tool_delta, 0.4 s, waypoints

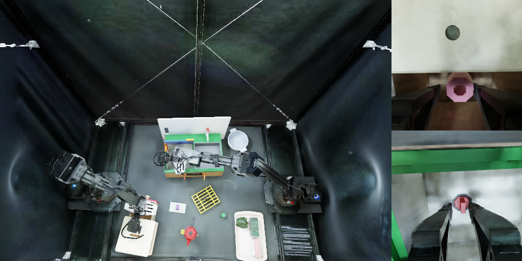R -66 1205 372, -11 99 6, -4 -6 100, 20. L -229 1191 129, 1 100 -10, -98 3 18, 43. Camera 1239, 2 90 44, 100 -2 0

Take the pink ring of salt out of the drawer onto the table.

R502505497500502501501 L499503504498500500501
